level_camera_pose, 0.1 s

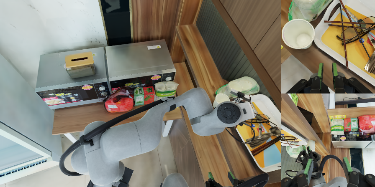R 288 721 90, 5 67 74, -100 9 -1, 60. L 424 817 365, 42 84 34, 78 -15 -61, 18. Camera 1331, 0 85 52, 100 0 0
R572680272505567574400509499060 L606704341542584534578485439018

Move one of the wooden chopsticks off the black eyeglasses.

R572678272504567574400504501060 L613701340544584533578483440018
